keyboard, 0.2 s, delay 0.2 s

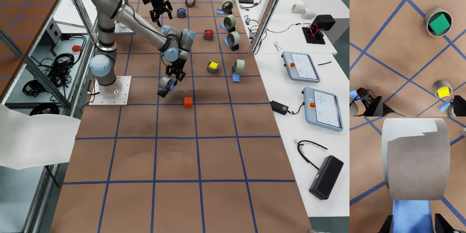R -30 911 784, -36 78 -52, -82 0 57, 54. L -61 689 1072, 34 91 -24, 73 -9 68, 88. Camera 989, -1 86 50, 100 1 0

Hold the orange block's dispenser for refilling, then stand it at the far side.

R> a1 x40 L> x1
